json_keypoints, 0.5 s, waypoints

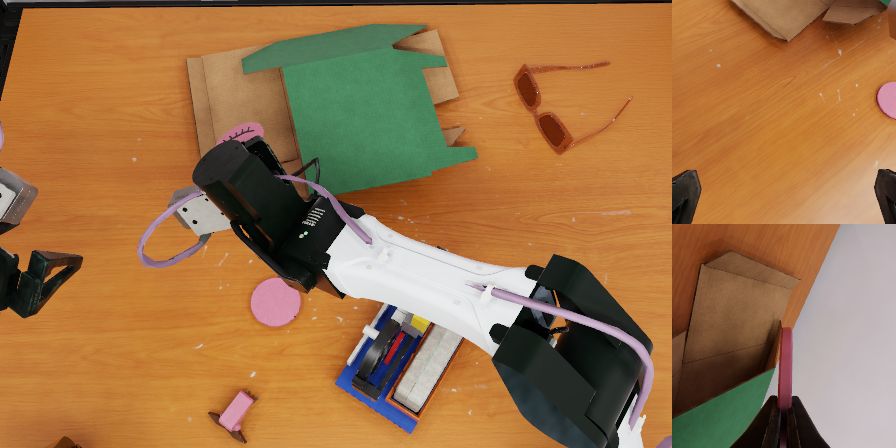R 387 120 158, 81 32 -50, 37 38 85, 6. L 254 326 199, 52 -41 -75, -56 -83 6, 92. Camera -7 -6 850, 40 2 -92, 0 -100 -2
{"right": {"points": [290.0, 82.1, 218.0, 382.1, 115.1, 147.3, 391.7, 124.9, 169.1]}, "left": {"points": [191.2, 374.5, 289.5, 222.7, 279.3, 202.8, 285.3, 372.3, 196.2]}}

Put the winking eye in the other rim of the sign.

{"right": {"points": [303.3, 29.0, 287.6, 370.5, 59.8, 192.6, 380.9, 70.8, 205.6]}, "left": {"points": [166.1, 389.1, 267.4, 183.0, 280.2, 195.6, 267.6, 347.0, 195.1]}}
